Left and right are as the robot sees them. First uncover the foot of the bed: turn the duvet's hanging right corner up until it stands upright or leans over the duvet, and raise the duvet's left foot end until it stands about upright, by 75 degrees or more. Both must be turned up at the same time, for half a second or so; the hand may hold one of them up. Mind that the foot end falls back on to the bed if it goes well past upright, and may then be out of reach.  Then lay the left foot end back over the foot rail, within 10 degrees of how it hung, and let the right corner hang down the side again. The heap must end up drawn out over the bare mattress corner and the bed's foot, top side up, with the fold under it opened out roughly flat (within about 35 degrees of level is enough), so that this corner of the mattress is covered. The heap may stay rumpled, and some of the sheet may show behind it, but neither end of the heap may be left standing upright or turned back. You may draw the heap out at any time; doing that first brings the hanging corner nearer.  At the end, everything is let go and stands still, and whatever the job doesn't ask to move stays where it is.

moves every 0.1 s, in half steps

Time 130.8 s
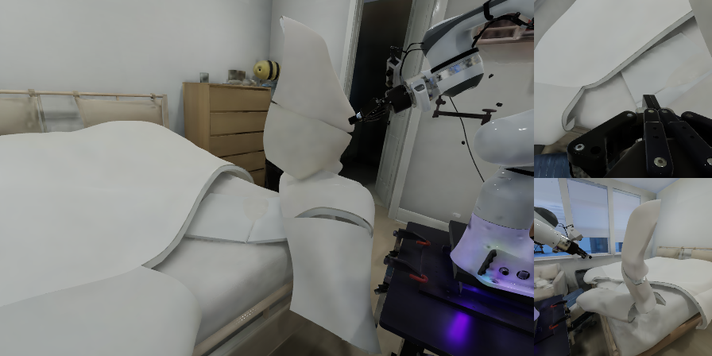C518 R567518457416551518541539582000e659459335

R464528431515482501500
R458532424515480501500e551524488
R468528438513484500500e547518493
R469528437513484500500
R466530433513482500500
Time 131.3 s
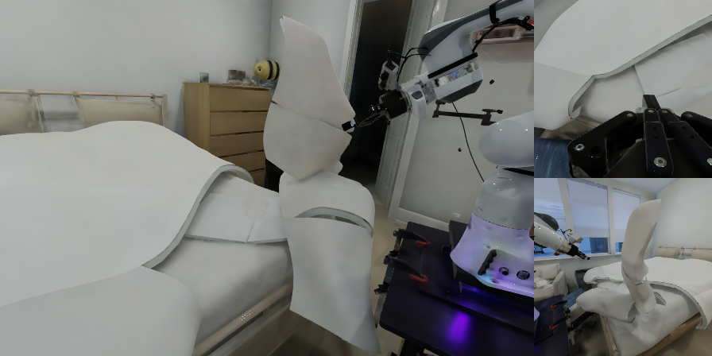C518 R559522444415551511531532589000e666461335

R459534427513480500500
R469530441511484499500e530504506
R469530441513484500500e530496512
R464532437513482500500
R456538430513480500500
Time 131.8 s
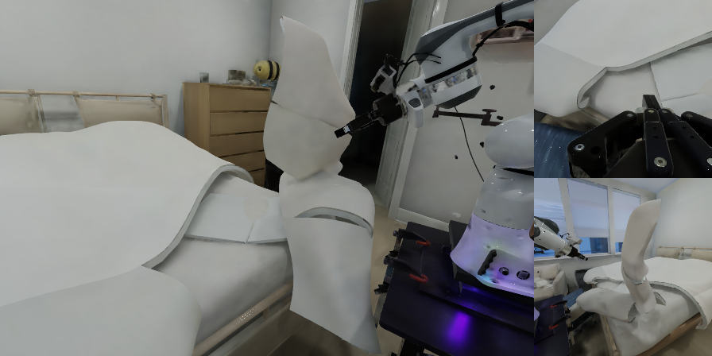C518 R551526431415552504520524595000e671461336

R464534444509484499500
R462532445509484499500e502472530
R456530443511482499500e496466537
R447532433511480499500
R455530445509482499500
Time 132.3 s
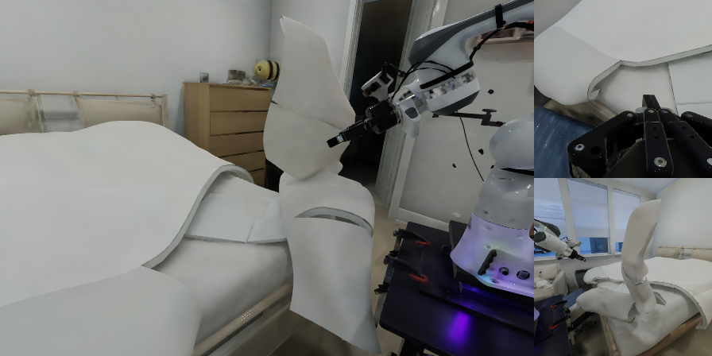C518 R543531419415553497508517598000e673458340

R453530446509482499500
R452530443509482499500e471460541
R446534435511480499500e466456545
R455530447507484498500
R454534444507484498500
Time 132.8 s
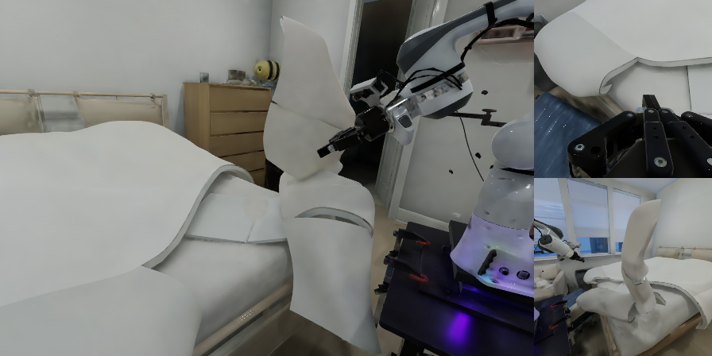C518 R535535407417555490495511599000e669453345

R452536443509482499500
R446542435511480499500
R457534454509486499500e451466538
R457540458506490502500e442464540
R455546457503494505500
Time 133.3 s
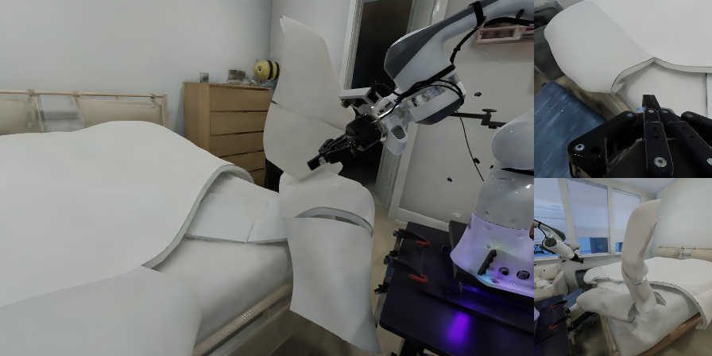C518 R527541395419556484485505599000e663449349

R450558449500494506500
R461550466
R458550467501496504500
R457552464500498506500
R452560456502496507500e411478544
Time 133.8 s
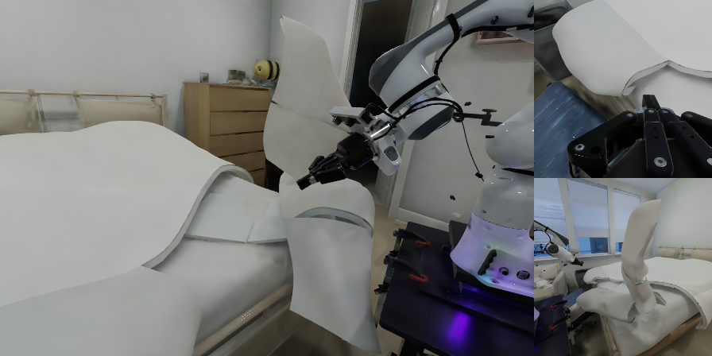C518 R521550384418554481480504598000e652446353

R460548468500498506500e427482541
R458548467500498506500
R455550464499498508500
R452556454499496508500
R459542465500496506500
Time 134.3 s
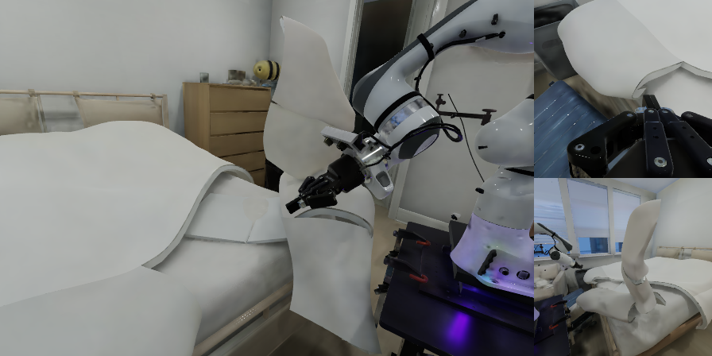C518 R515561375418553478476503597000e639445356

R457540464499496508500
R452542461499496510500
R452550454500496513500e446554429
R460542468502496511500e459558423
R463544477505498510500
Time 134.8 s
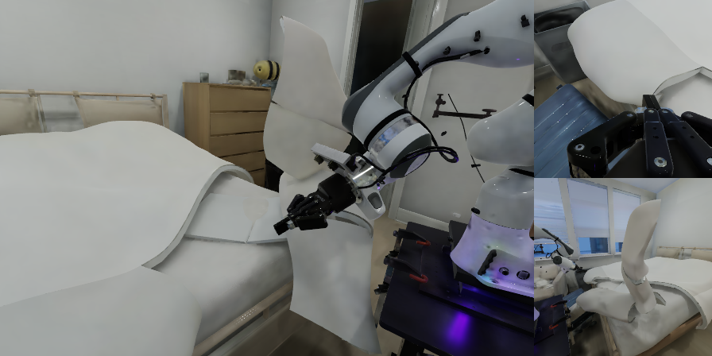C518 R509568365417549474472504596000e631449352

R465542484506498508500
R467540487502500507500
R469536492500500506500
R472530495500502506500
R475526498498502506500e483548450
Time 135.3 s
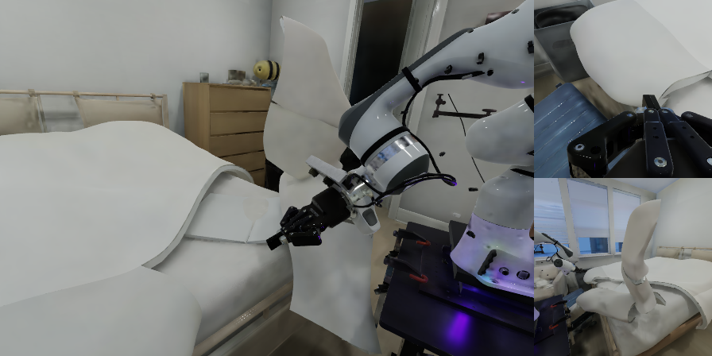C518 R505573360417548473469500595000e628456343

R477522499498502506500e486546455
R478522501
R478522501
R478522501498502506500
R482518504496502505500
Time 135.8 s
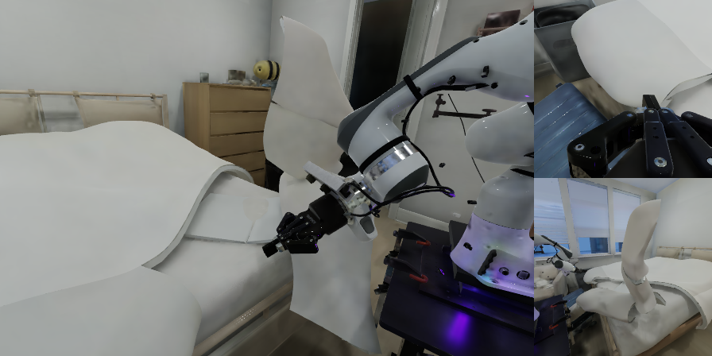C518 R504576357417548473469499595000e627460339

R484514509496502505500
R485512512496504505500
R487508513496504505500
R488508511496504505500
R490506509496504505500e491514490
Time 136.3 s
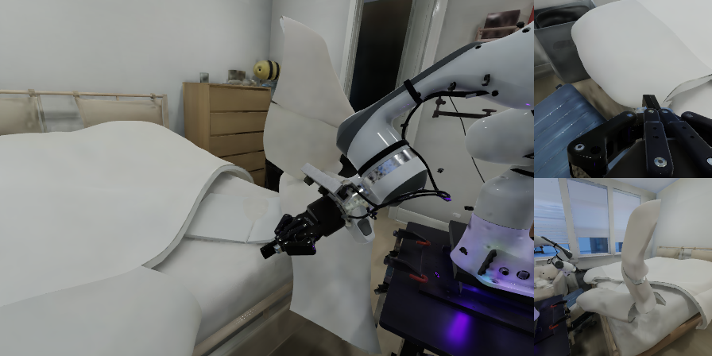C518 R502577358416547473469500595000e627462336

R492506510e489510494
R496506507
R496502505
Re496496505
Re497492509
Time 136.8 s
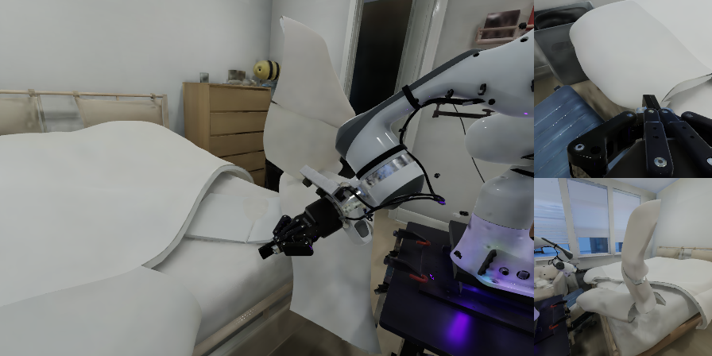C518 R502578359416546473469500595000e626465334

Re496490511
R501496498e495488513
Re497488514
hold
hold
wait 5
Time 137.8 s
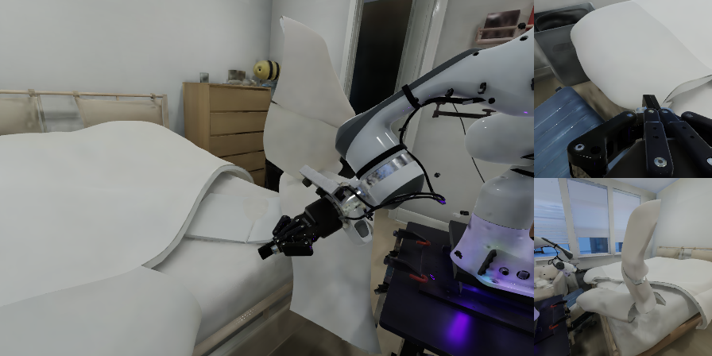C518 R501577358416546472469501595000e626464335

hold
hold
hold
R503502503
hold
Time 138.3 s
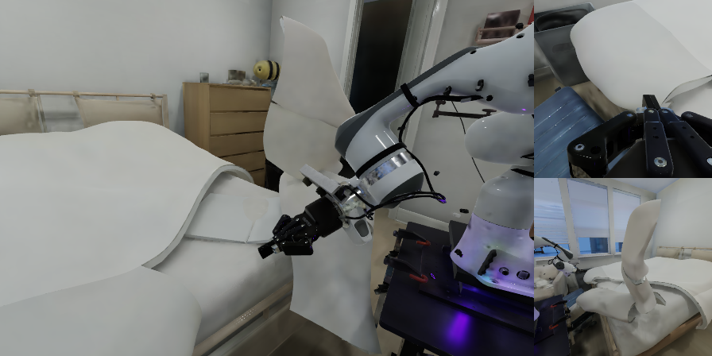C518 R502577359416546472469500595000e626463336

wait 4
R494488492499500502500e506498500
R482454471497496509500e516484510
R464402439494492519500e531462525
R447338406490486528500e549438548
R440280385485484537500e560414579
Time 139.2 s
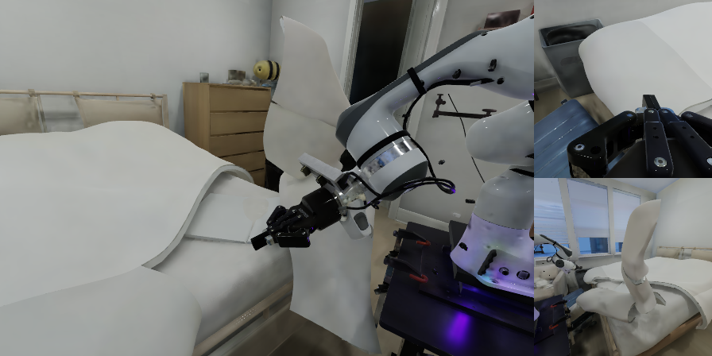C518 R496564350413537467464499593000e629459339

R445242382480484542500e563396614
R466308421483490530500e542418599
R473302438480492527500e532416625
R471296454478494528500e518418652
R463284466473494529500e503422685
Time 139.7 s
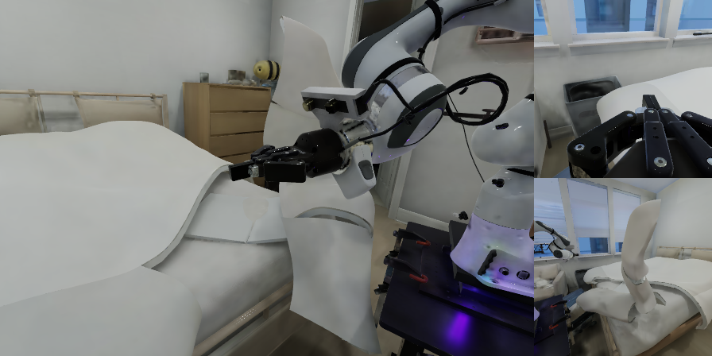C518 R488523335410513458458500591000e637445357

R455312491471498522500e474436713
R444380521473502510500e435458729
R433470541478504497500e393490728
R424570544486504485500e354526712
R421662532494502475500e324562681
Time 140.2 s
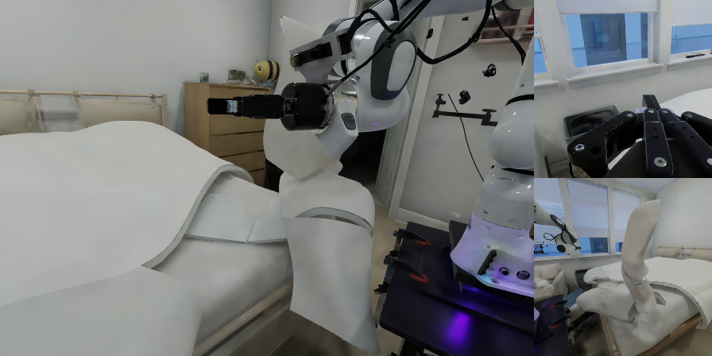C518 R479508341408504460460509591000e627440389

R430732514505500468500e308592642
R447788495515496463500e306616599
R462712483513494473500e359594554
R480718478517492474500e372598522
R498720482525490475500e389596496
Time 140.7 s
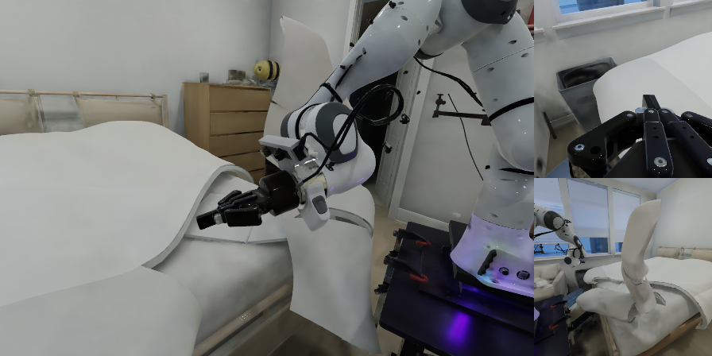C518 R475557342413527460461511592000e598457408

R516732484532486475500e400594477
R527718484533484477500e412590468
R525676487527486482500e431576466
R511610493520488490500e457550471
R492540499513492498500e482520477
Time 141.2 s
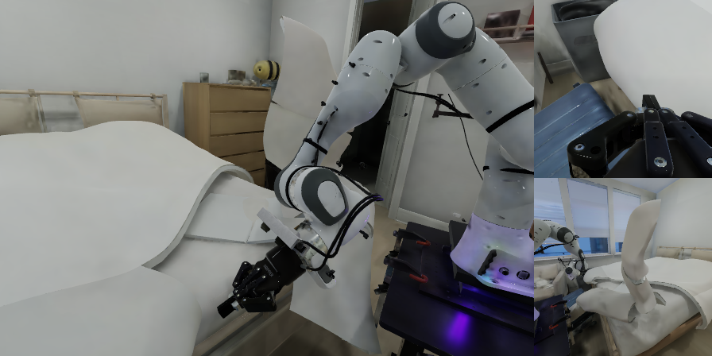C518 R485598339422548459456504590000e583473405

R477492505509496503500
R473466506506496506500
R473460506504498506500
R477460505504498506500
R480462504504498506500
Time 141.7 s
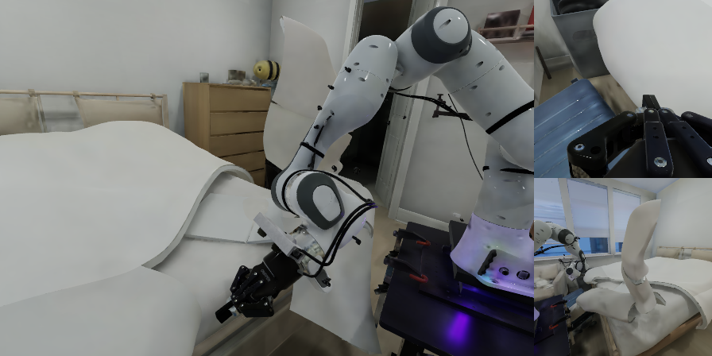C518 R483600340422548460455502589000e582475405

R484466503503498505500
R490472503
R497482501
R504492501
R506500500
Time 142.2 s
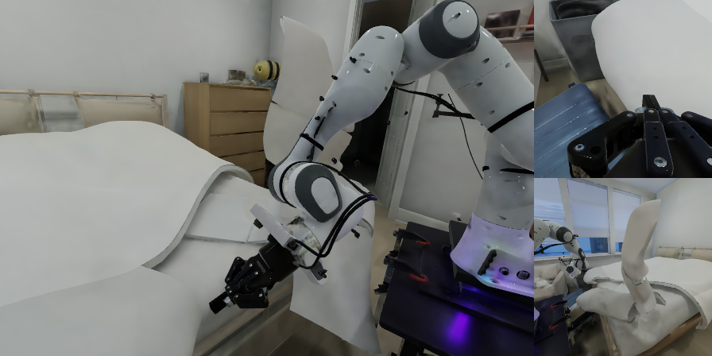C518 R481595340421547460455500589000e583472403

R506506500
R506506500
R504504499
hold
hold
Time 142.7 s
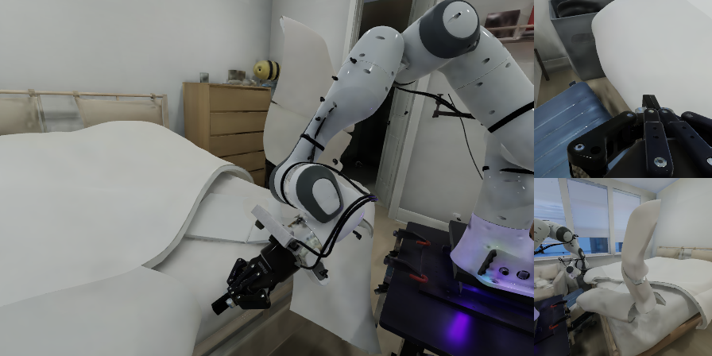C518 R482596340422548460455501589000e583472403

hold
hold
hold
R494528494
R488556492499502504500
R485576489
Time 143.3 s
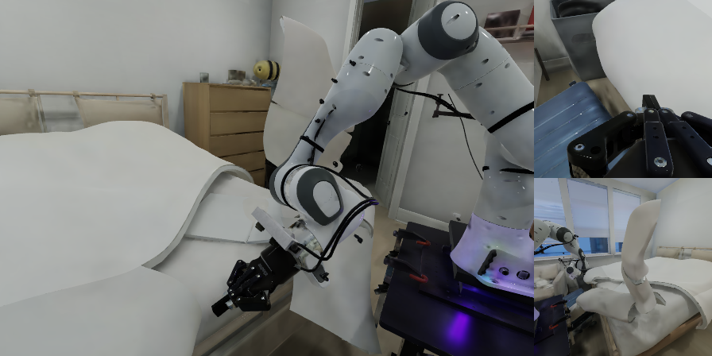C518 R482598340422547460455501589000e582474402

R480598485
R475608481501504504500e451590477
R470604481e453590476
R468606481
R468606481503504505500
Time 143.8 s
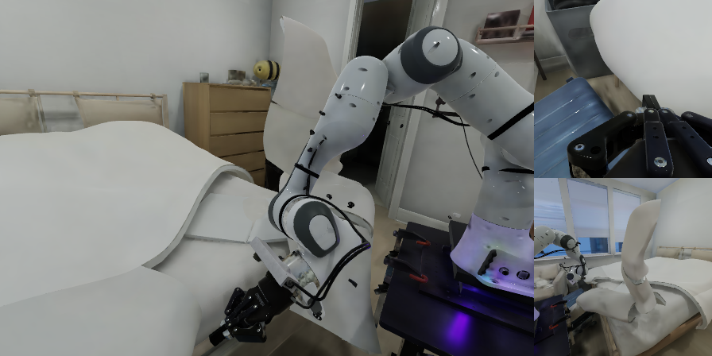C518 R480614337420546461457502590000e576486399

R469600485503504505500
R468606487503504505500
R468610489503504505500
R469598492503504503500
R469602492503504505500
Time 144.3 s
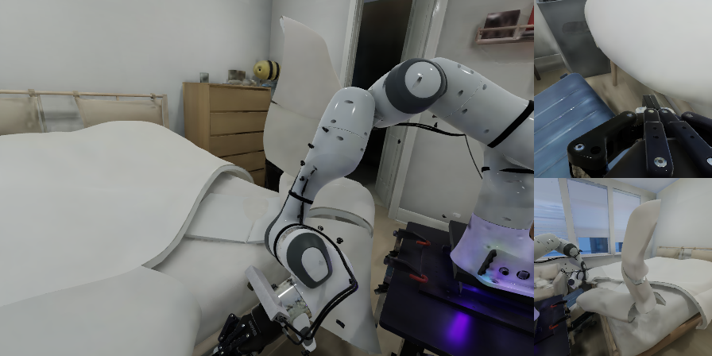C518 R477629336419544462459502591000e571500397

R467606493503504505500e482624502
R472586495503504505500e488606511
R469590498503504505500
R465592503502506507500
R453584509502508507500
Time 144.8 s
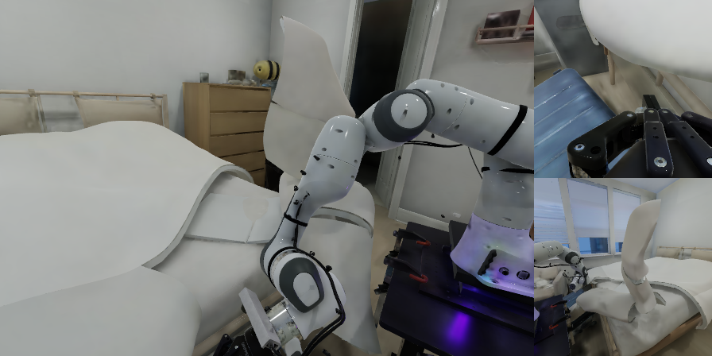C518 R473643335417542463460502592000e569515396

R445576513502508507500e505616504
R433556517502508507500e508606503
R426542524503506505500
R426536532504508501500
R433532534503506499500
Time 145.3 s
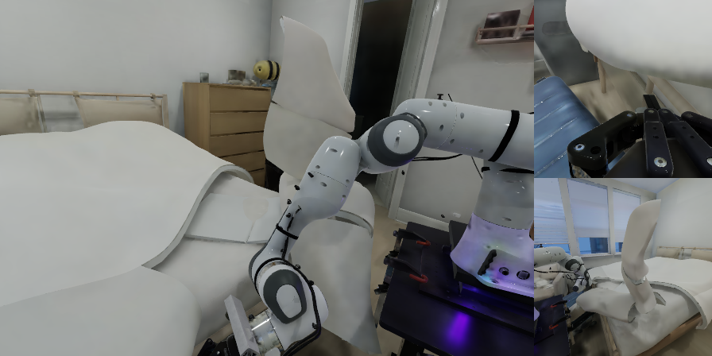C518 R461647338414538466463500593000e570527395

R444530528501506498500
R466532518
R470528513
R471524511
R473522510
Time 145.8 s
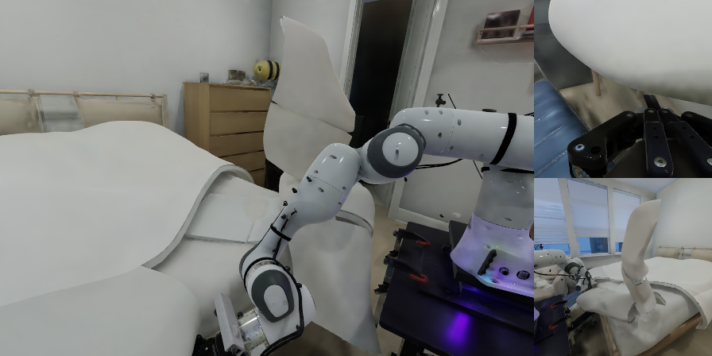C518 R455649341413537467465500594000e570533394

R475520511501504498500
R477520513
R477520513
R478520514
R481518513
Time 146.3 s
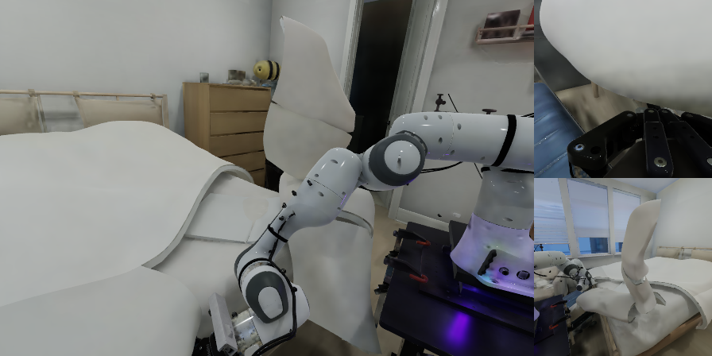C518 R452649342413537468466500594000e571537392

R485516512
R490516509
R495516509
R497516509
R497512508
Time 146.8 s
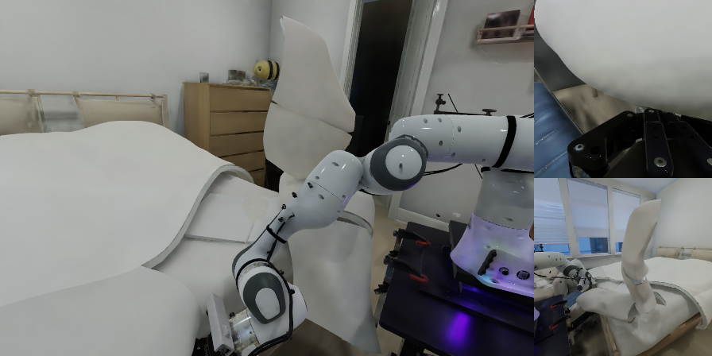C518 R450650342413537468466500594000e572539391

R498510506
R499506504
R502504501
R503504499
R505502497
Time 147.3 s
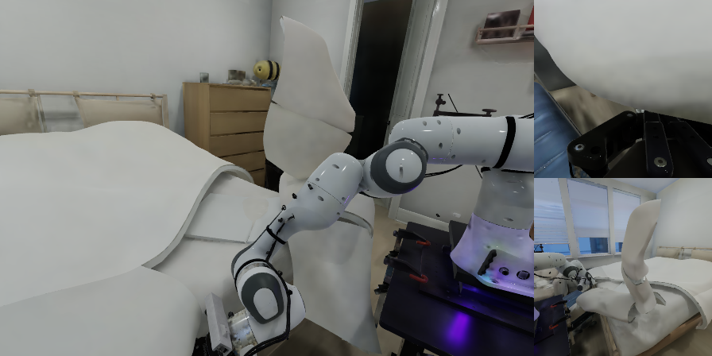C518 R450651343413538469467500594000e572540390

R505502497
R505502497
R505502497
R505502497
R504502499
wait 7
R496478501499500504500
R493460502498500506500
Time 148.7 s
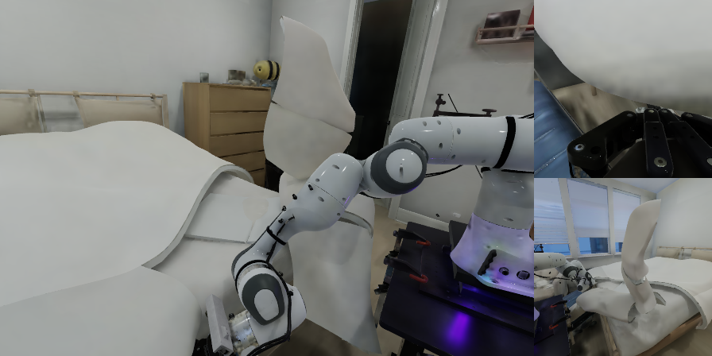C518 R450651343413538469467501594000e572540391

R489442501497500508500
R489428501499500510500
R487416502498500512500
R484408503499502515500
R485398506499502515500
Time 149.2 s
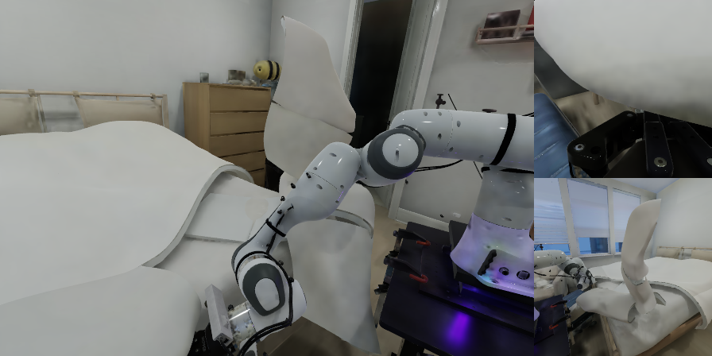C518 R449642342412534467466502594000e570533394

R489392507499502515500
R492386510499502515500e495422559
R494382511499502515500e499422565
R492378516499504515500
R492378518501504515500
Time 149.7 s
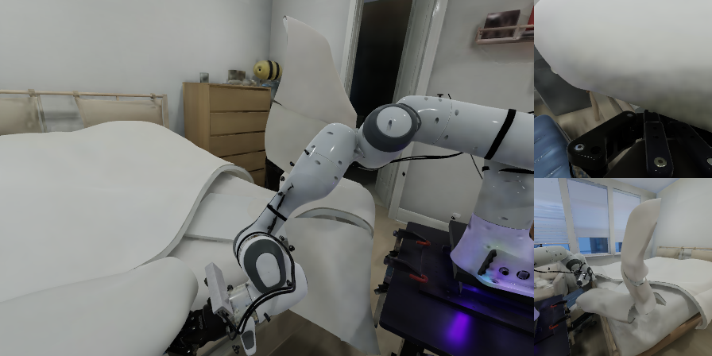C518 R447625342410527467466503594000e570522402

R488376521502504513500
R487376525502504511500
R481374530502506511500e513428549
R478374535502506511500e515434549
R471380541503508510500
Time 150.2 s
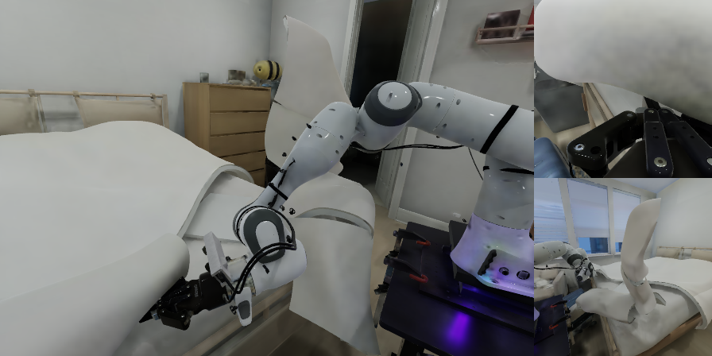C518 R443605345408521468467502594000e571511409

R469388547504510508500
R465396547504510508500
R463400547503508505500e513458525
R460406550503508505500e511468523
R456412555503510505500
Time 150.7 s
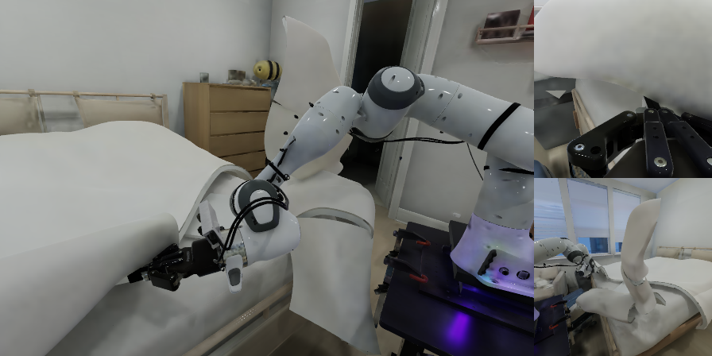C518 R437588352406517471471502596000e573504414

R450422559502510507500
R447428558502512507500
R445436555503510505500
R445442555501510504500
R445446555501510504500e499514504
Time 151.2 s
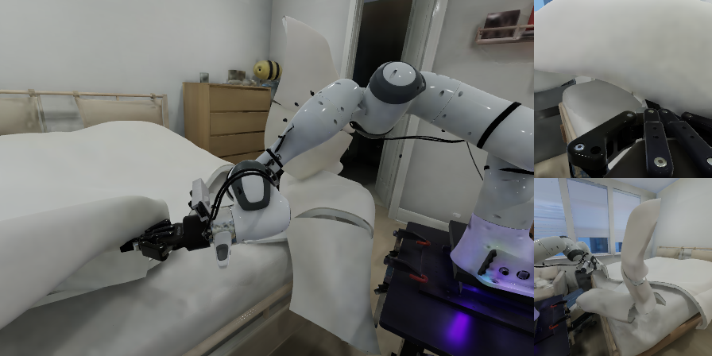C518 R430577360404513475474500597000e574502416

R443448555498510506500e499518504
R456462542499510504500
R468482531501508503500
R478496520
R482502515
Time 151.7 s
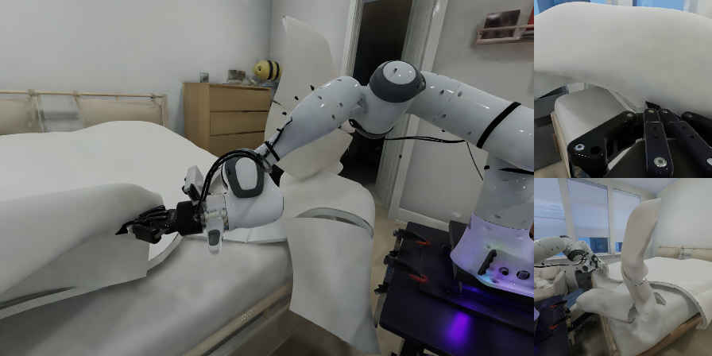C518 R426571364403511477477501597000e574502416

R483502513
R483502513
R485502512
R488502511
R492502506
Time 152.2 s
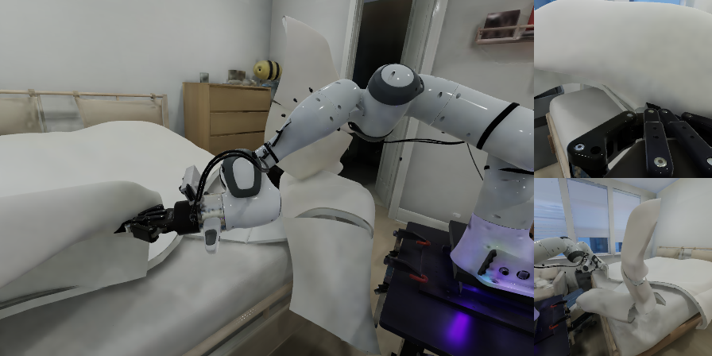C518 R424571366403511479479500598000e574504416

R496502501
hold
R501498496
R503498497
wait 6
R496494507
R487488514499500502500
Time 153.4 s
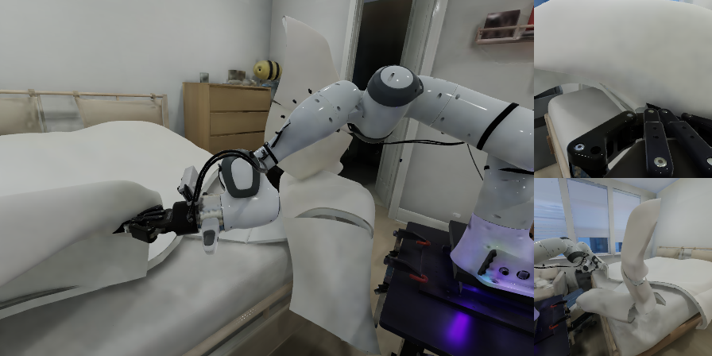C518 R423571366403511479479500598000e573504416

R480484523
R475482525
R478486520
R478488516
R479492512497500503500e496526501
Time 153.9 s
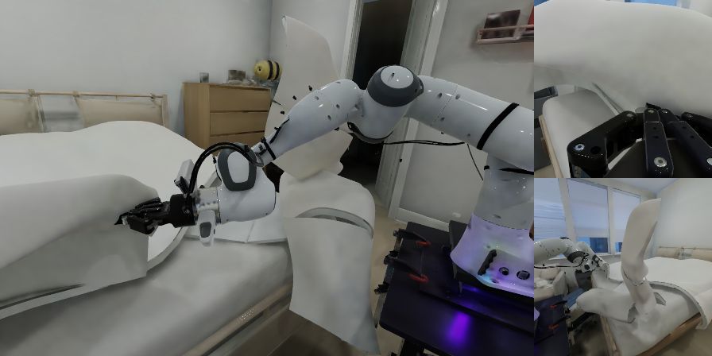C518 R421568370403511480480499598000e573505416

R479494512e496530501
R481498513
R482500517
R480500521
R483502518
